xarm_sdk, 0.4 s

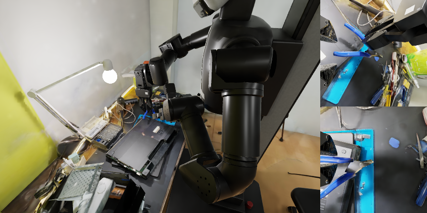R 379 -46 102, -6 0 -100, -100 0 6, 12. L 288 8 125, 51 -52 -68, -80 -59 -14, 37. Camera 85 662 717, 23 -76 -61, -96 -29 0
right.set_servo_cartesian([379.4, -45.6, 102.5, 176.7, -0.2, -89.7])
right.set_gripper_position(114)
left.set_servo_cartesian([288.4, 7.6, 125.0, -168.5, -45.7, -61.9])
left.set_gripper_position(339)

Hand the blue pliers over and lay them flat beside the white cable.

right.set_servo_cartesian([379.8, -43.4, 102.5, 176.7, -0.2, -89.6])
right.set_gripper_position(0)
left.set_servo_cartesian([289.6, 7.2, 125.3, -168.5, -45.7, -62.0])
left.set_gripper_position(328)
